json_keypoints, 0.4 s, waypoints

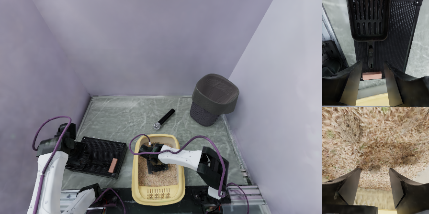R 130 -11 31, 8 1 -100, 19 -98 1, 61. L 173 379 186, 16 38 -91, 98 -17 10, 45. Camera -50 -2 858, 63 -4 -78, -3 -100 3
{"right": {"points": [119.8, -12.3, 150.2, 122.0, 28.4, 30.2, 137.0, -51.3, 30.9]}, "left": {"points": [153.2, 333.5, 294.8, 204.8, 373.6, 189.0, 141.0, 384.8, 182.2]}}

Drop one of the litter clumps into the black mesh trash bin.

{"right": {"points": [116.3, -20.0, 148.7, 113.0, 11.7, 26.1, 128.2, -67.5, 31.9]}, "left": {"points": [153.6, 333.6, 295.1, 205.3, 373.8, 189.3, 141.2, 385.0, 182.5]}}
